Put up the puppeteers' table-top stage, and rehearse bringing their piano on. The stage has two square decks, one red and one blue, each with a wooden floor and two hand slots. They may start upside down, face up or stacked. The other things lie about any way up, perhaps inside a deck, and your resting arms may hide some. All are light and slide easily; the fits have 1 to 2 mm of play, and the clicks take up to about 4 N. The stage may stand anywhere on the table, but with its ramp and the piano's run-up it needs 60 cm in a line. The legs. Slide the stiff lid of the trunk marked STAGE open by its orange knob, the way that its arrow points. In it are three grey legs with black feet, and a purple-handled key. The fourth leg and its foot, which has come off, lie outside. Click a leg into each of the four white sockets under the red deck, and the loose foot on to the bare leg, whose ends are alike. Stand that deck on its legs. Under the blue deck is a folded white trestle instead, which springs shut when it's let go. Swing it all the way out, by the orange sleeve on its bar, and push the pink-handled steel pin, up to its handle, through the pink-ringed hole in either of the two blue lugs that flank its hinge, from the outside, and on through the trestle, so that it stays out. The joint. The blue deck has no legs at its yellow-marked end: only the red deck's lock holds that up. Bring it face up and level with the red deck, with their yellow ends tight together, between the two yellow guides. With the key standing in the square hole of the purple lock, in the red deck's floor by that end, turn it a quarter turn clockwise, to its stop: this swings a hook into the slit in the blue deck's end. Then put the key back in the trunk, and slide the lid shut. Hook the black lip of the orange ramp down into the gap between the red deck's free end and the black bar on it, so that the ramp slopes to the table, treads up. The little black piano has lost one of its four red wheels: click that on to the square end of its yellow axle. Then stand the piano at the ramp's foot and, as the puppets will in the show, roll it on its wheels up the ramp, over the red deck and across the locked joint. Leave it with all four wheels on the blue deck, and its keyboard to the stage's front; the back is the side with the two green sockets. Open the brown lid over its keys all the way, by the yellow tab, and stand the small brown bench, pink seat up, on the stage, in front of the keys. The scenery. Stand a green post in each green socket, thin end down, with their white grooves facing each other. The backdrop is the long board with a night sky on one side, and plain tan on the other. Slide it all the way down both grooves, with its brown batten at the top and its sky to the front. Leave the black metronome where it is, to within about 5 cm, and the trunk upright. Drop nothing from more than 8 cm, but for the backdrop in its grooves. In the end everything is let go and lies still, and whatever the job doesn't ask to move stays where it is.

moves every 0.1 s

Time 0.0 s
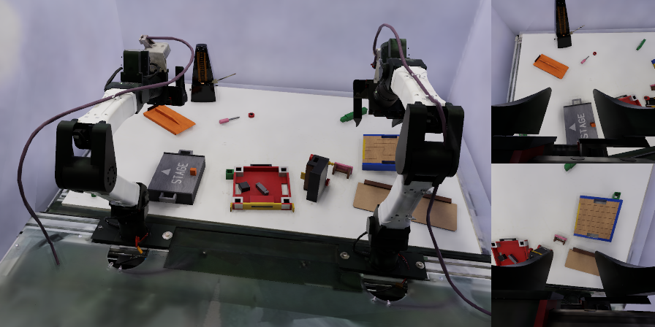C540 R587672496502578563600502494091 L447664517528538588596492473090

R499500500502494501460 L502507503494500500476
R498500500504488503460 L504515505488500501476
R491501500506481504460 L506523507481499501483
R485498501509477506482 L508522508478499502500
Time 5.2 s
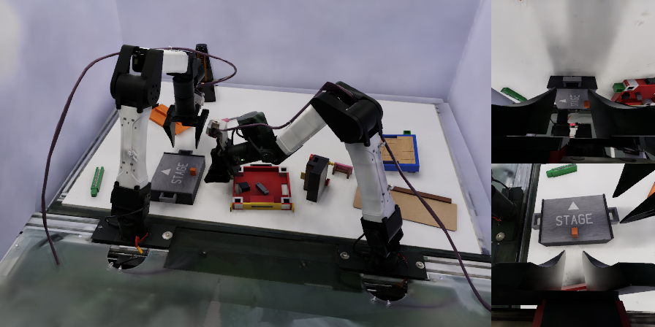C540 R472708483410542514518507598035 L454705513499600497599500488067

R483482505507495507500
R485481505506495507500
R487480505506496507500
R487480505506496507500
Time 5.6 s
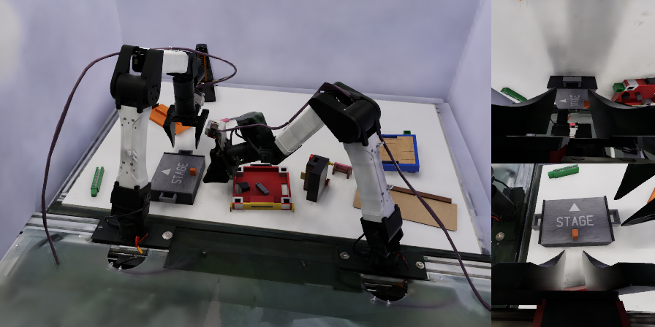C540 R471708483410541512516506598035 L454705513499600497599500488067

R487481505506497506500
R488482505505497506500
R489484505505498505500
R493490502503498504500
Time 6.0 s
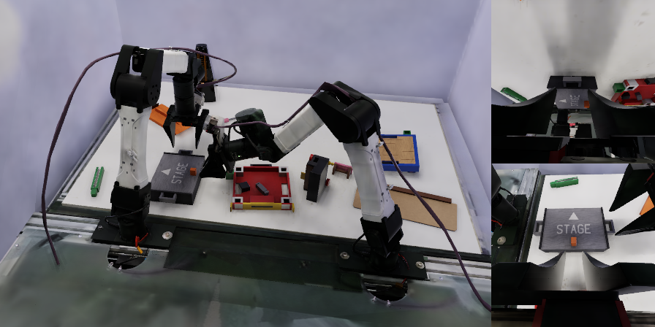C540 R469704485407536512514503599035 L454705513499600497599500488067

R497497500
hold
R500502499
hold
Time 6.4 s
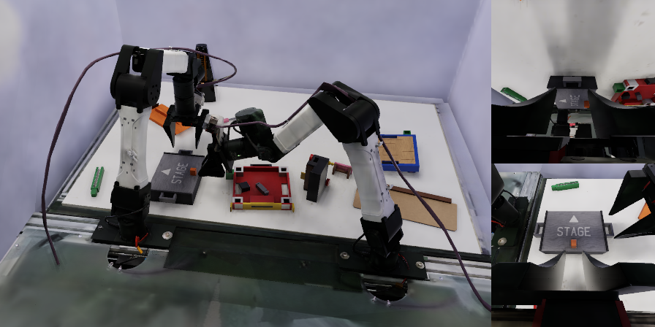C540 R468703485407535512513502599035 L454705513499600497599500488067

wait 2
R495503500 L500506499
R490505501 L500511499500501501500
R487506501 L499515499
R488506502 L500515502
R492504503 L500513504
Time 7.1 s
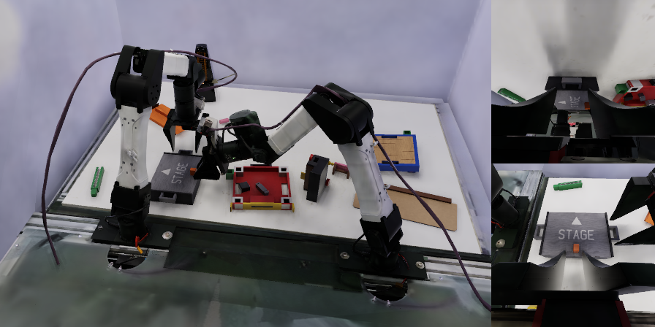C540 R464705484407535509511502599035 L454708511499600496599501487067

R494503505500503500500 L500513505
R495502506500503500500 L499514505
R494502506500504501500 L499515504
R494502506500504500500 L499516504
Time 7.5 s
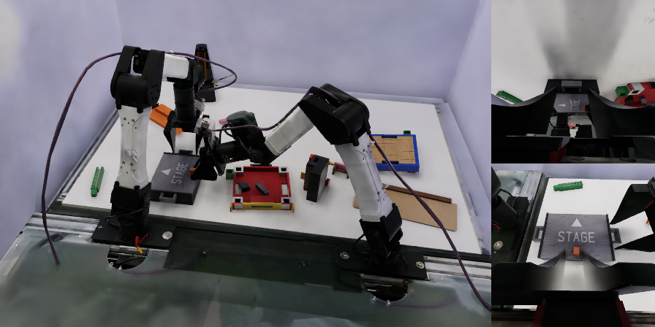C540 R462706484406534509510502599035 L454710512499600497599501487067

R496502505500504500500 L499514504
R498503505499504500500 L499512504
R500503505499504499500 L499510503
R501503505499504499500 L499510502
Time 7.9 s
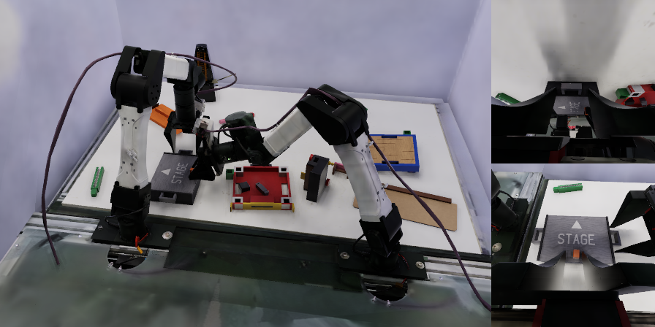C540 R461706484406534509510501599035 L454711512499600498599501487067

R502503505499503499500 L499509501
R502503504498503499500 L499506501
R502503504498503499500 L500502501
R502503503499503499500
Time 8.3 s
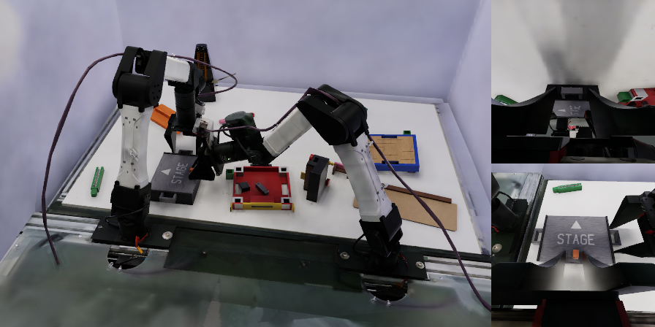C540 R461706485406534510511502599035 L454713513498600497599501487067

R502502503
R502502502
R501502501
R501502501
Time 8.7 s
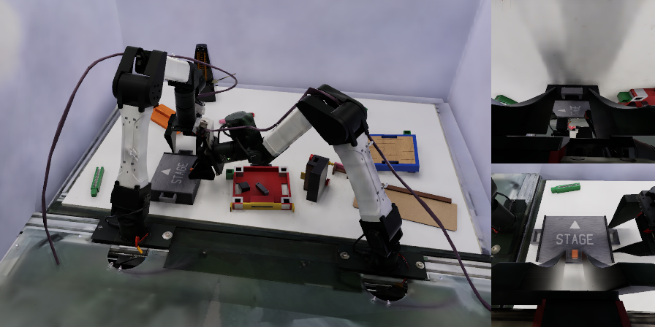C540 R461706485407534511513502599035 L454713513498600498599501487067

R501502500
R501502500
R501502500
R501502500
R501502500
R501502500
R501502500
R501502500
R501502500499500499465 L500499500500501500462
R501502500499500499465 L500499500500501500462
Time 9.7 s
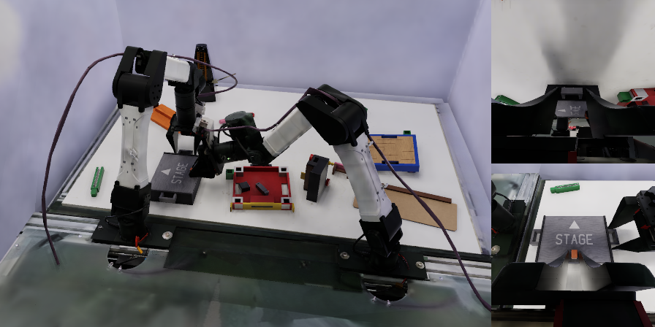C540 R461706486407534512513502599017 L454713513498600498599501487049

R501502499499499500478 L500499500500501500474
R501502498499499499489 L499499500500500500489
R501502498499499499489 L499499500500500500489
R500502497499499499489 L499499500500500500488
R501502498
R501502498
R501502498
R501502498
R501502499
R501502499
R501502499
R501502499
R501502499
R501502499
R501502499
R501502499
R501502499
R497502500
R492502500
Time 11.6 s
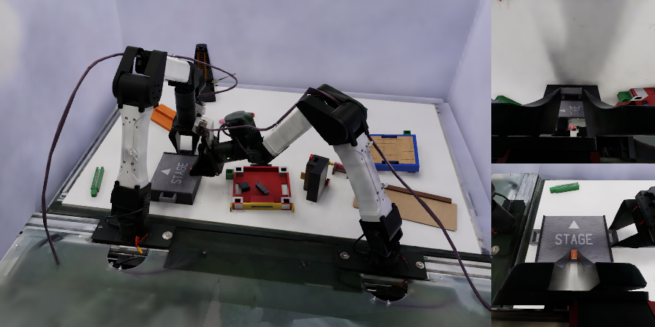C540 R461706486407534512514502599012 L454713513499600498599501487042

R485502502
R478501502
R471501502
R467501503
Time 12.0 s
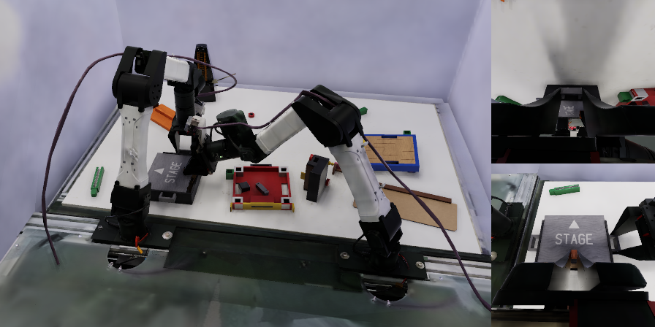C540 R455706487407536511513502599012 L454713513499600498599501487042

R464500503
R464500503
R464500504
R465500504
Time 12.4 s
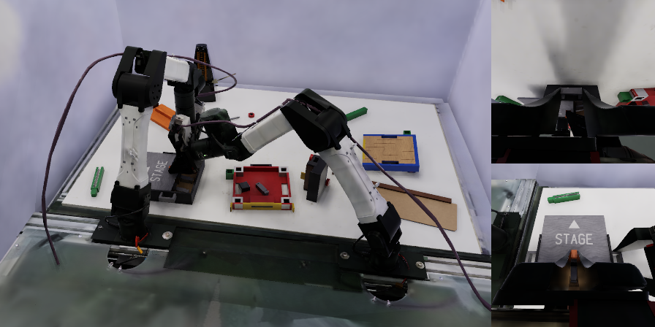C540 R444706488407536511513502599012 L454713513499600498599501487042

R475500502
R478500502
R480500502
R477500501
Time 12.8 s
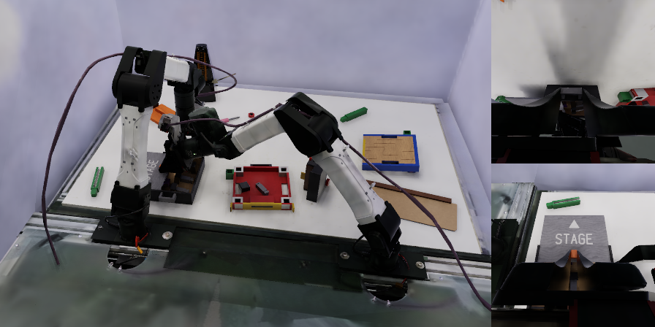C540 R438706489408536511513502599012 L454713513499600498599501487042

R483500501
R486500500
R487500500
R485499500500500503490
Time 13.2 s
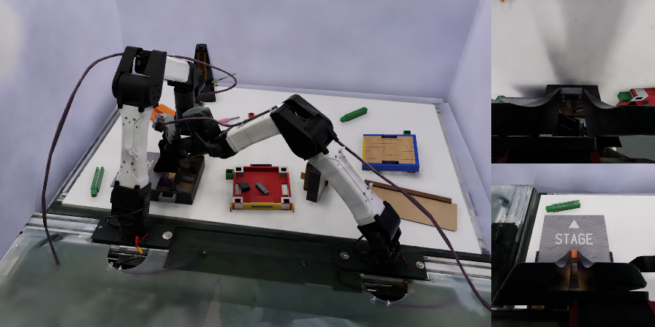C540 R435706489408537511513502599012 L454713513499600498599501487042

R485500500500500503490
R486499500500500503490
R485499500500500503490
R487500500500500503490
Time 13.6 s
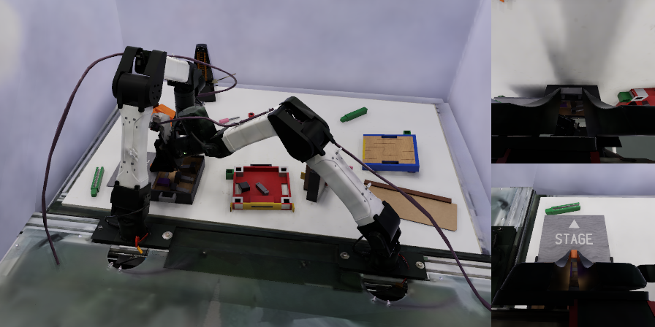C540 R432706490408537511513502599012 L454713513499600498599501487042

R490500500500500503490
R493500500500500503490
R494500500500500503490
R494500500500500503490
R494500500500500503490
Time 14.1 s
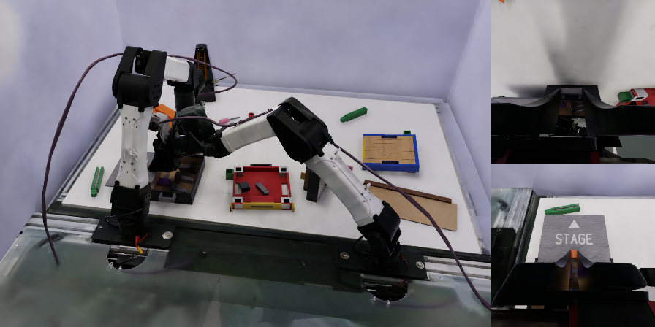C540 R431706490408537511513502599012 L454713513499600498599501486042

R494499499500500503490
R495500499
R495500498
R496500498
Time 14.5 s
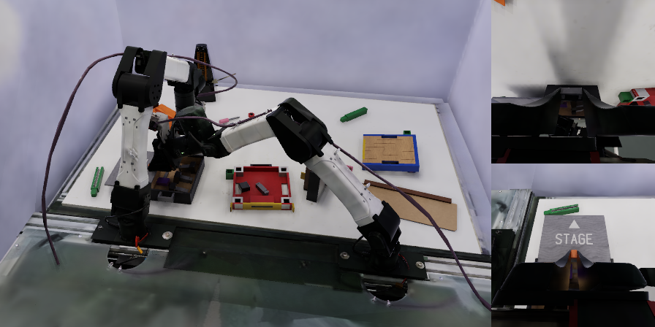C540 R431706490408536512514503599012 L454713513499600498599501485042

R496499498
R496500497
R496499497
R496500497
R496499497
R496500497
R497500497
R497499497
R498499499500500501524 L501500499499499500540
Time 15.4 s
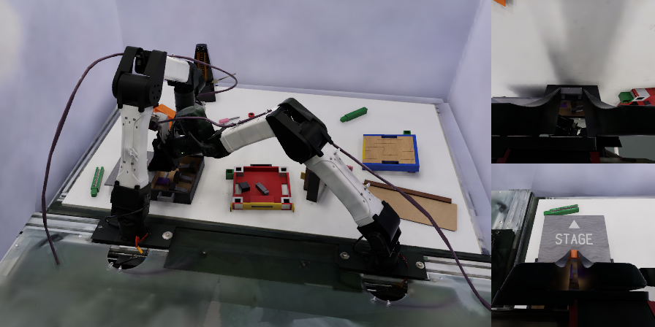C540 R431706491408536513514503599012 L454713513498600498599501485042

R500498500500500500524 L501500499499499500540
R501498500500500500521 L500500500500500500540
R504498502 L497500505502501499513
R504498503 L495501505501502499508
